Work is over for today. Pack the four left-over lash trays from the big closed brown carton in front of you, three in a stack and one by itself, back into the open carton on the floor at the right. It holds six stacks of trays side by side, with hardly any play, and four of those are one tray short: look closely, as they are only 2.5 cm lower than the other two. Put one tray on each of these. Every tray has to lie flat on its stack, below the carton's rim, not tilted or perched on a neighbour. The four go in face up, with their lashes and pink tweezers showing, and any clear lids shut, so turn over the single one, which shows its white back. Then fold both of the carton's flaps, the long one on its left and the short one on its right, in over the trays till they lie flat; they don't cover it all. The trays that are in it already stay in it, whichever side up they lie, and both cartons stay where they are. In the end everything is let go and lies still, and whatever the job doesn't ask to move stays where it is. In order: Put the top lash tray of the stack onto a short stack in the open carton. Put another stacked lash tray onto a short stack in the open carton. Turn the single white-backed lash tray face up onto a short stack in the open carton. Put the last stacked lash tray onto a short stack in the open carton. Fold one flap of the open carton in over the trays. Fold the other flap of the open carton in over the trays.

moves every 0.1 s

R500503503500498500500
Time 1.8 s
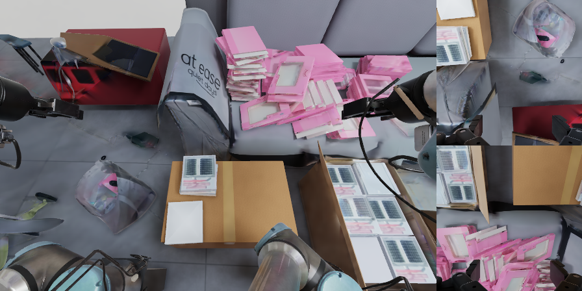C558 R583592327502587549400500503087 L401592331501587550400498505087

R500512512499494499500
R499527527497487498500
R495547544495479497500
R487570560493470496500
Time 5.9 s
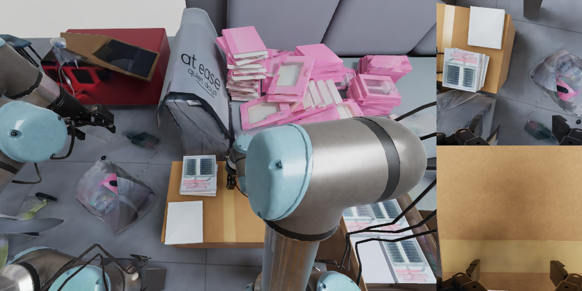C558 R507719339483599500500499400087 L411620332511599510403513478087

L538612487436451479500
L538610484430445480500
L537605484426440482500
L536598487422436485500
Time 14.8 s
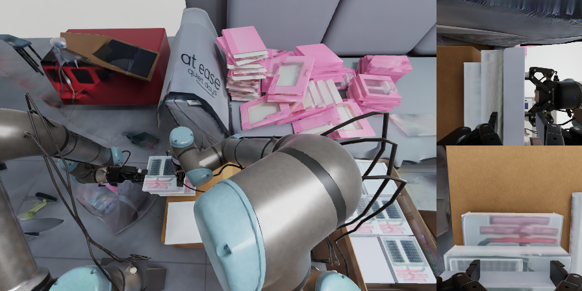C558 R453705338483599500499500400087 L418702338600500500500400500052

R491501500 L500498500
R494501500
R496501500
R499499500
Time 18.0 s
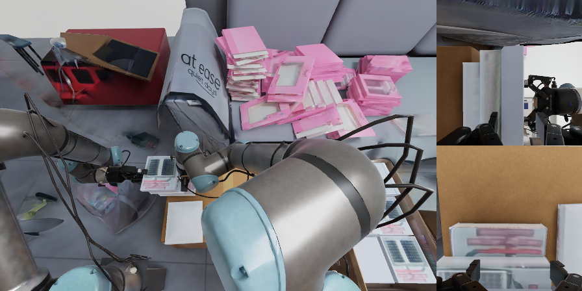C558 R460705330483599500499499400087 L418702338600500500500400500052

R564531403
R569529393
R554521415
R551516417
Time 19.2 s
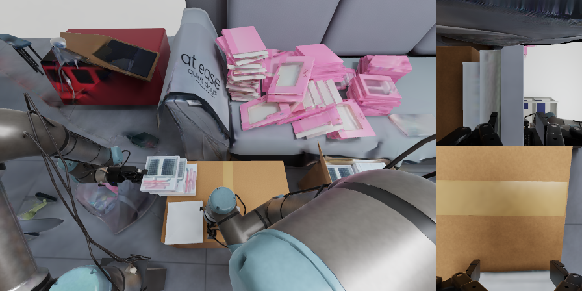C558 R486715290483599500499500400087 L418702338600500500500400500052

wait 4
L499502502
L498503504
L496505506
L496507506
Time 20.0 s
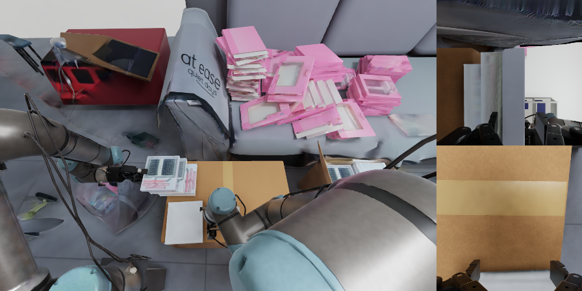C558 R486715290483599500499500400087 L418702339600500500500400500052

R499506501 L496506505500501500460
R497512500 L498504503500501500460
R496517500 L499502502500501500460
R495521500
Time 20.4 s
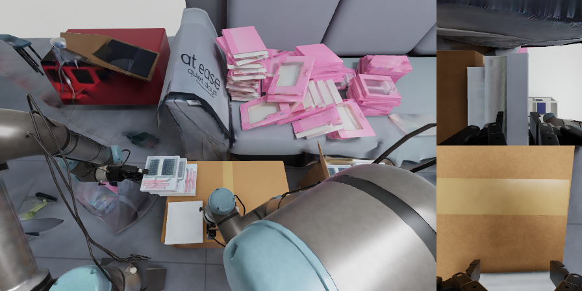C558 R485717290483599500499500400087 L417703340600500499500400500031

R493519500 L500501500500500500463
R490517500 L500500500500500500474
R487512500 L499495500500500500474
R484508500 L498489500500500500474
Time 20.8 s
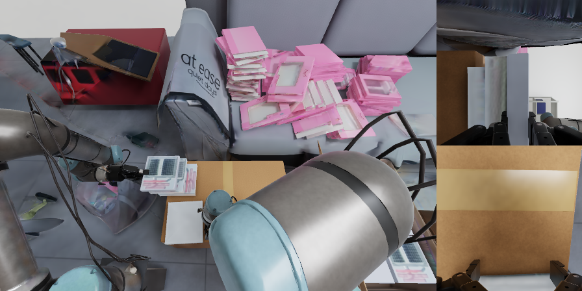C558 R483721290483598500499500400087 L417703340600500499500400500025

R481505500 L499483499497500500490
R480503500 L499479499495500500490
R479502500 L502478497488500500490
R479501499 L504479495482500500490
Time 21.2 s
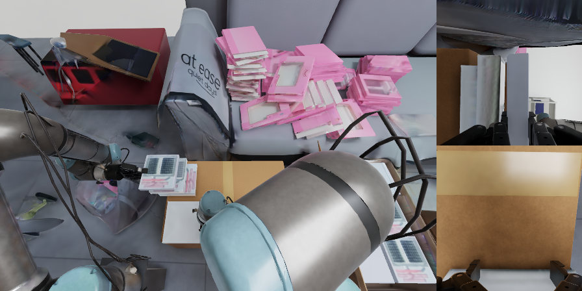C558 R478721290483598500499500400087 L417699340600500499500400504025

R479501500 L507480493476500500490
R479501499 L509480492471501501490
R479501500 L511481492468501501490
R479501500 L511481491467501501490
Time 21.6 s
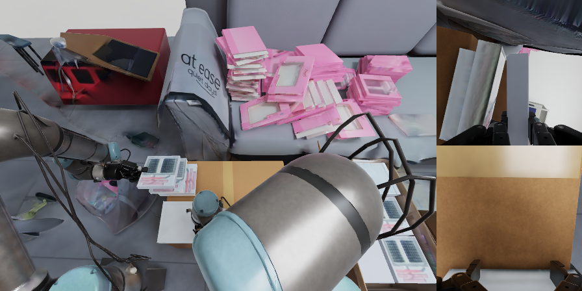C558 R473721290483598500499500400087 L419694338600500498501404526025

R479501500 L512481491466501501490
R479501500 L512481491466501501490
R484501499 L512481491466501501490
R489500499 L511482491467501501490
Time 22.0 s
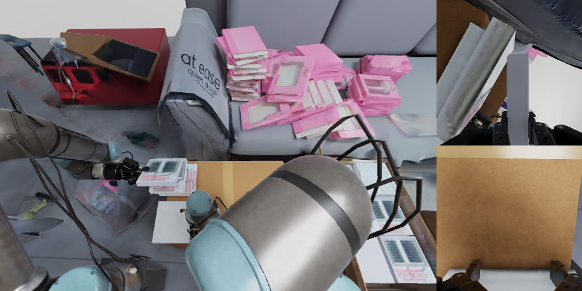C558 R468721290483598500499500400087 L422690336600500497502415552025

R494500499 L509485493474501501490
R501496500 L508486493476501501490
R507491500 L508487494477500501490
R509489500 L507489494479500500490
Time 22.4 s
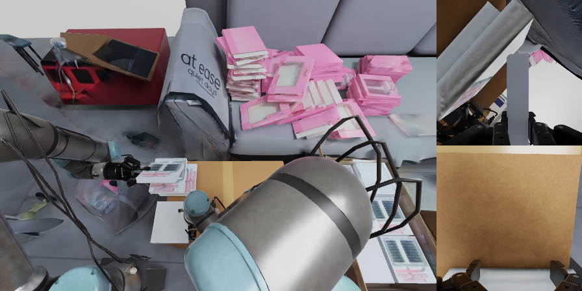C558 R467721290483598500499500400087 L424687334600500497503428569025

R511489500 L506491495482500500490
R510490500 L505492496485500500490
R509492500 L504494497488500500490
R507493499 L504495497490500500490
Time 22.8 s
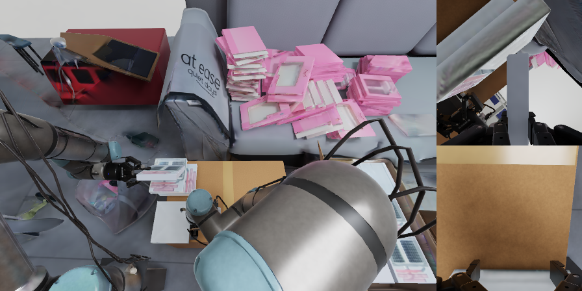C558 R469718290483599500499500400087 L425685333600500497503438579025

R506491499 L505494497488500500490
R505490499 L506492496485501501490
R504487499 L505488496487501501490
R503484500 L504484497490501501490
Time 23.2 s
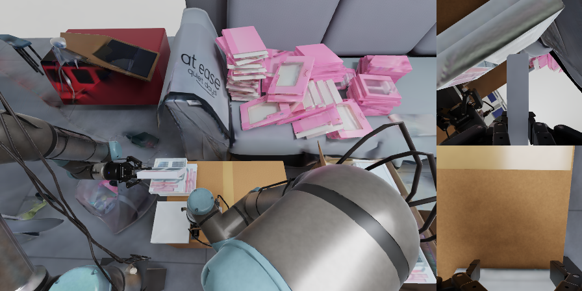C558 R470716290483599500499500400087 L426684332600500496503447585025

R503487500 L502487498495500500490
R502491500 L501490499
R502495500 L501494499
R501497499 L501496499
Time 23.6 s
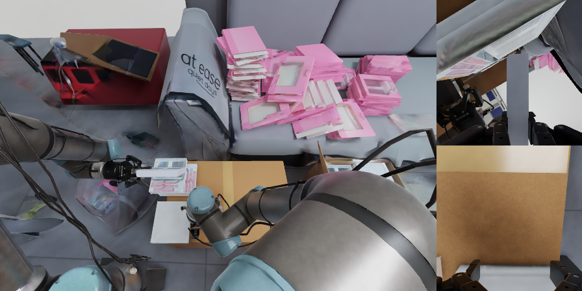C558 R471713290483599500499500400087 L426681332600500496503450587025

R501499499 L500497500
hold
R502500501
R505500506499502500500
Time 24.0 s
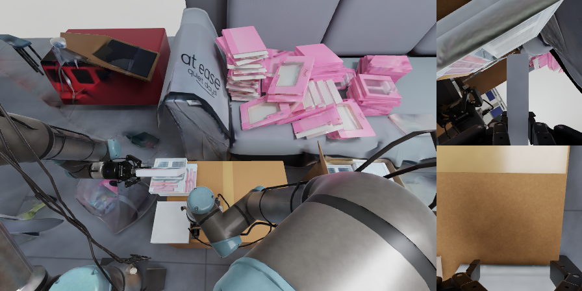C558 R471713290483599500499500400087 L426681332600500496503450586025

R511500514497504499500
R517500523495506498500
R525500533492509497500
R533498542489512497500
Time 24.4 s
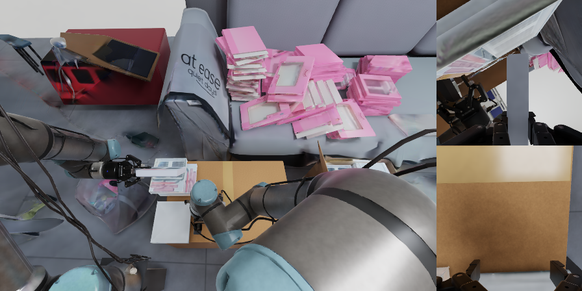C558 R475713294484599497495496400087 L426680332600500496503450586025

R543496550487515497500
R552493555484518498500
R562490558482520499500
R571485560480523500500
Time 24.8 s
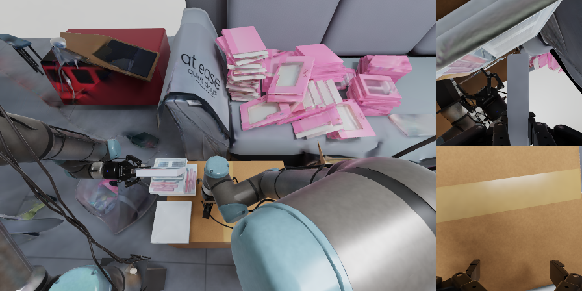C558 R486712307485598486481484403087 L426681332600500496503450586025

R580480559479525501500
R588475557477527503500
R595468553477529505500
R600462547476530508500
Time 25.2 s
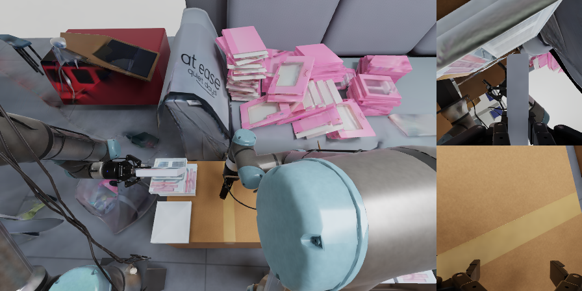C558 R507706321479594472461466414087 L426681332600500496503450586025

R605455541476532510500
R608449534477533513500
R610442527478534515500
R610437519479535517500
